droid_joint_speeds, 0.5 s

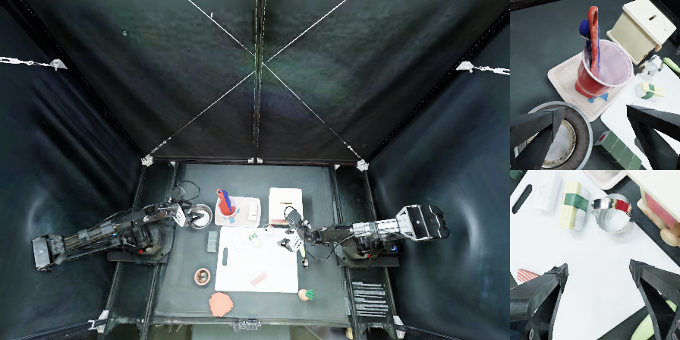R joints 1 -16 55 -30 12 76, 12 -128 106, 10 63 -77, 71 -59 -39, 62. L joints 32 -52 68 -20 22 -5, 107 241 163, 28 -73 -63, -69 -61 39, 62. Camera -168 8 1127, 44 -1 -90, 2 -100 2

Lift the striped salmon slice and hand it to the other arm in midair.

[0.07, -0.06, -0.09, 0.17, 0.17, -0.43, 0.00, -0.34, 0.36, -0.38, 0.37, 0.27, -0.49, 0.20]
